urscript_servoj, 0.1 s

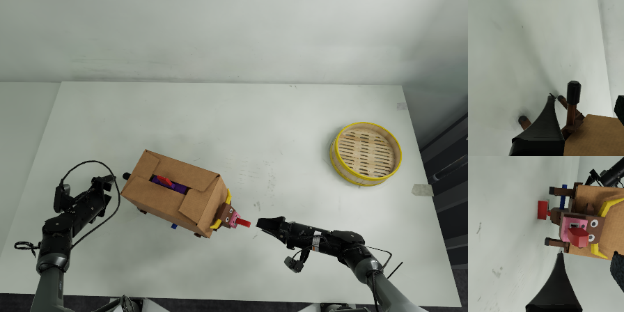R joints 5 80 -24 -85 -61 -53, 225 -87 153, 29 90 -33, 4 33 94, 50. L joints 29 74 -38 -62 30 10, 328 365 140, 73 -9 -67, 60 -37 71, 66. Camera 62 -21 943, 42 2 -91, 2 -100 -2
servoj([0.0881, 1.4022, -0.4127, -1.4839, -1.0594, -0.9171]) # right
rq_move(127) # right
servoj([0.5048, 1.2842, -0.6586, -1.0770, 0.5294, 0.1754]) # left
rq_move(85) # left

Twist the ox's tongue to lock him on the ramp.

halt
